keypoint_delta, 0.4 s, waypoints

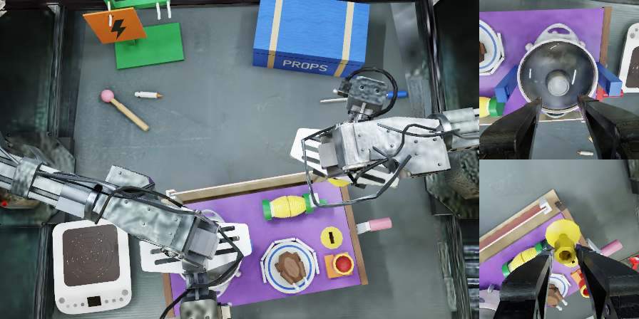R 157 694 132, 18 98 10, 93 -13 -34, 23. L -63 715 6, 2 99 -12, -99 0 -16, 39. Camera 949, -1 98 21, 100 1 0

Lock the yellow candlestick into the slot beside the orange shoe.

R515491449498500476454509486 L500500500496500499505500501
